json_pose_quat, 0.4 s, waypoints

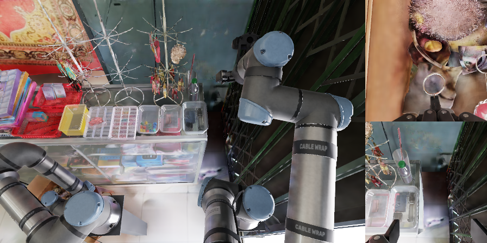R 377 -232 429, 50 0 -87, 0 -100 0, 88. L 71 708 -437, -11 19 -98, 92 -36 -18, 1. Camera -119 -30 985, 51 -2 -86, -3 -100 0
{"right": {"position": [0.377, -0.232, 0.429], "rotation": [0.000, 0.966, -0.001, 0.257], "gripper": 0.088}, "left": {"position": [0.071, 0.708, -0.437], "rotation": [0.111, -0.824, -0.555, -0.006], "gripper": 0.001}}

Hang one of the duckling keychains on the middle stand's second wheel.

{"left": {"position": [0.148, 0.745, -0.304], "rotation": [0.085, -0.856, -0.504, -0.078], "gripper": 0.000}}
